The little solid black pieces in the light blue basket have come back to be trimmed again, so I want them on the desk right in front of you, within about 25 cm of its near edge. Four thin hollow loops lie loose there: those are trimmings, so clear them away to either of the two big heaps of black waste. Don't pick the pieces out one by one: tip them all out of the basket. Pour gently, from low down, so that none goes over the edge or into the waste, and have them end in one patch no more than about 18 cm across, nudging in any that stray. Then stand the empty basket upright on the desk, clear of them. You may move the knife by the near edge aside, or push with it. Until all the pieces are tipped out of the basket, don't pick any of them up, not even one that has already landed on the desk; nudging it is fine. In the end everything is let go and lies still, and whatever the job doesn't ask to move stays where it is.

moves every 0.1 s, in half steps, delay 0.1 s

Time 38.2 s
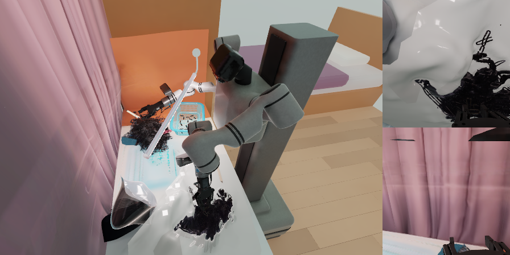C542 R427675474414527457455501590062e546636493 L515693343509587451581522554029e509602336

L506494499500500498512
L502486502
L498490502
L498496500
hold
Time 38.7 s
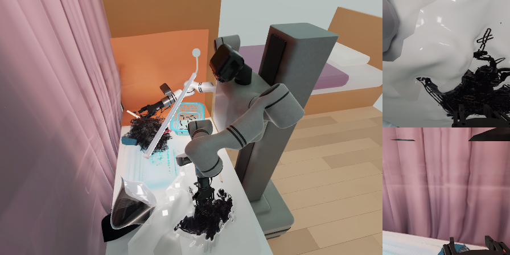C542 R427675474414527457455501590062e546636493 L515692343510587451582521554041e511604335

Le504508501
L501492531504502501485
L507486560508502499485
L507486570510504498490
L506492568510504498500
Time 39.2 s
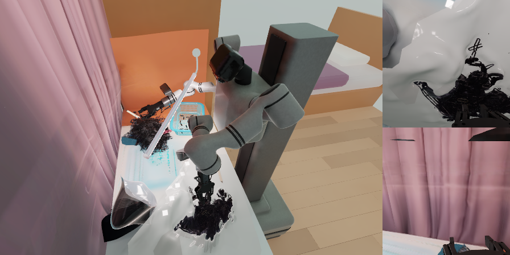C542 R427675474414527457455501590062e546636493 L516689352510589455582519554026e509605338

L507496572512504498500
L507498570512504498500
L506506568510502498500
L505514570510502500500
L507516570510504500500
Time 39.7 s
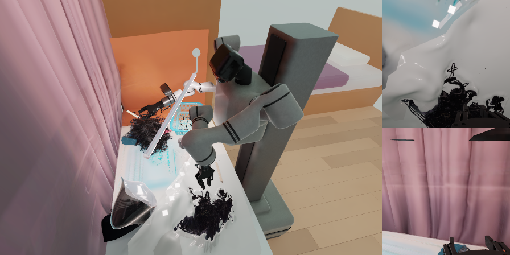C542 R427675474414527457455501590062e546636493 L517690369510593464583512554026e507607347

L505520570512504498500
L505524572512502498500
L506524568510502500500e496502540
L505522570510504500500e495498544
L506520568510502500500
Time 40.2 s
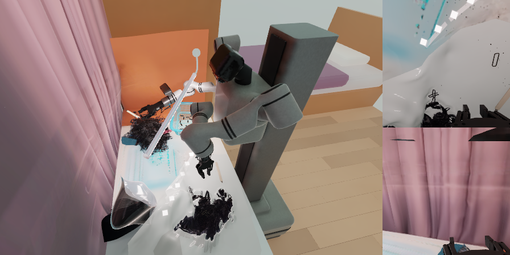C542 R427675474414527457455501590062e546636493 L518695386510596472585507553026e507610357

L506518564510502500500
L505512543506502499500
L505508535506502499500
L503508535506502499500e491484521
L503506535e488480522
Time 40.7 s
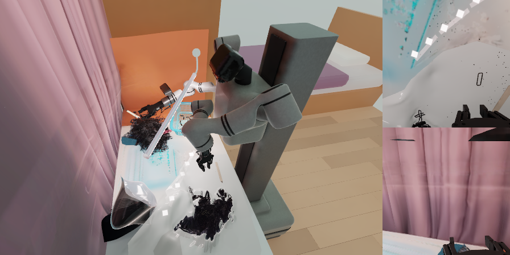C542 R427675474414527457455501590062e546636493 L519699397511597479585502552026e507610364

L500504526504502501500
L503504523
L503504519
L501504518504500501500e492484513
L501504518e488478510
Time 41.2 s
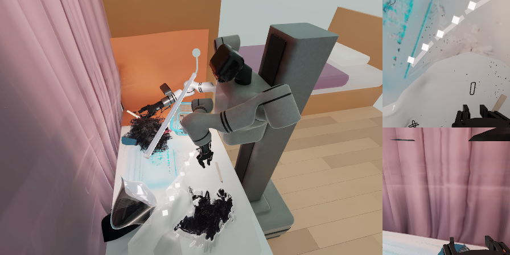C542 R427675474414527457455501590062e546636493 L520700403510598481585501552026e506608368

L498502514502502500500
L500502514
L503502509
L501502504e496492501
Le496492499
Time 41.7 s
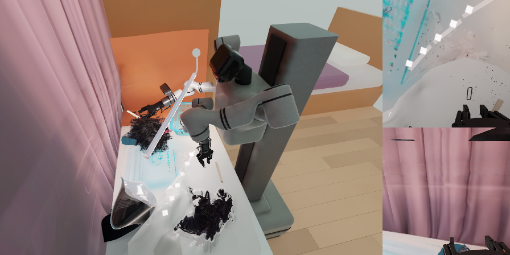C542 R427675474414527457455501590062e546636493 L520700405510598482586501551026e505606370

hold
hold
hold
L495514505504498501500
L493528509
L491532509504500503500
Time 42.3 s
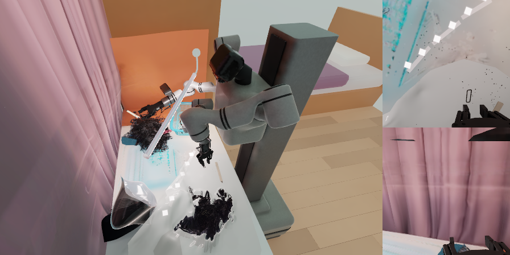C542 R427675474414527457455501590062e546636493 L518703405510598483585500552026e505606370

L494532511506502503500
L499524508504500501493
L501516504500500500493e499496508
L504510503500502500488e496492510
L503504505502500500492
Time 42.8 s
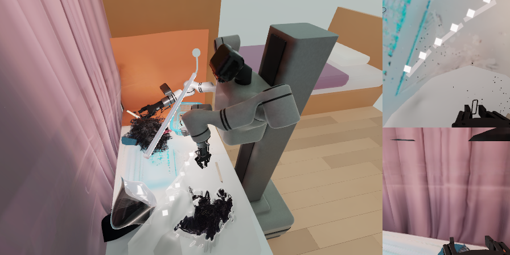C542 R427675474414527457455501590062e546636493 L517708407508599485586501551016e506607371

L502504502500500500495
L502506500
L502504500500500500489
L502504500500500500490
L500496498500500500492
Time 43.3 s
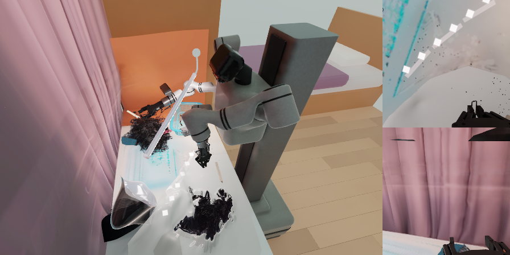C542 R427675474414527457455501590062e546636493 L518709407508599485586500552010e506607371

L500488498500500500492
L499468508506502501492
L495454517510502502492
L495470509
L496492499
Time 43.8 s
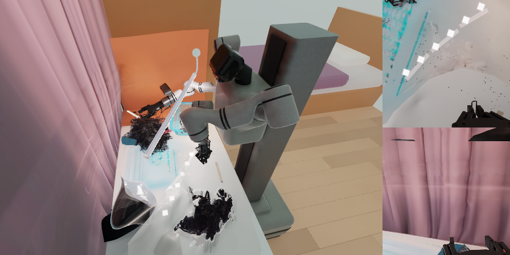C542 R427675474414527457455501590062e546636493 L517702409508599490586499551010e504604368

hold
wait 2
L503492470498498500492
L503484442
L496482433496496499492
L496480435
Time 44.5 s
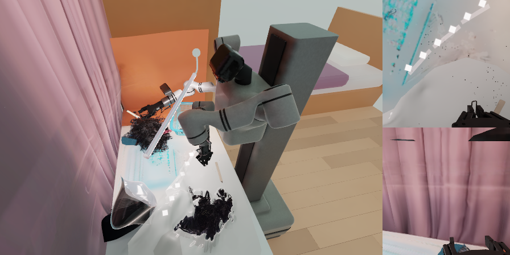C542 R427675474414527457455501590062e546636493 L518699400508599488585499552010e503602361

L500476431496496501492
L498476435496496501492
L498476437496496499492e509494439
L500474431496496499492e514496433
L502476436
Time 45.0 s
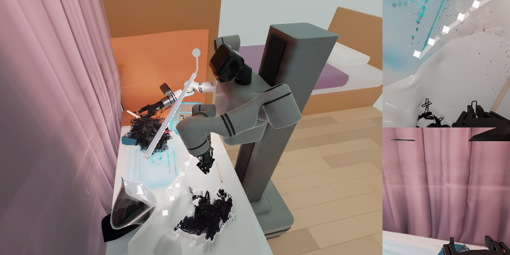C542 R427675474414527457455501590062e546636493 L519693384509599486584500554010e504598346

L498484435496496501492
L497488431496494499492
L498490433
L499500431496496499492e534500438
L499510429e540508439
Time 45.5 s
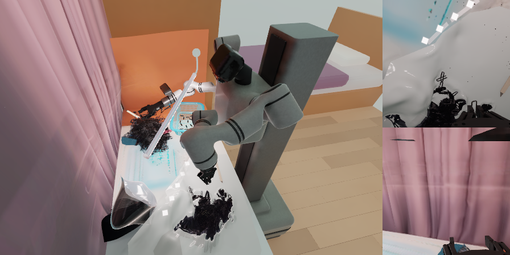C542 R427675474414527457455501590062e546636493 L519690367510598483583501556010e509595331

L502512434498494502492
L500516435498494502492
L498522433496498499492
L498522435
L498516445e547508459
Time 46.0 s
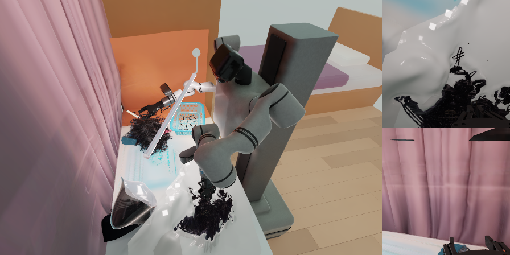C542 R427675474414527457455501590062e546636493 L519695351510598481582502557010e518594319

L497510453e546510463
L501506468
L500502484500496500517
L499502496500498500517
L499494496500498500513
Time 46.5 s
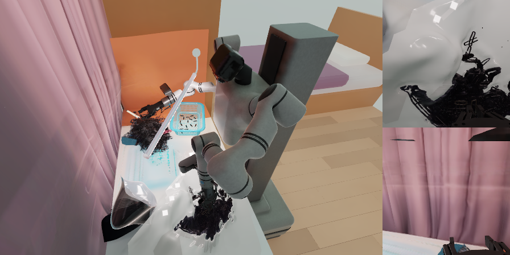C542 R427675474414527457455501590062e546636493 L519696344510598481581503558023e524594313

L500488498
L498468498e505490493
L500450500e504480490
L503468496
L501490496
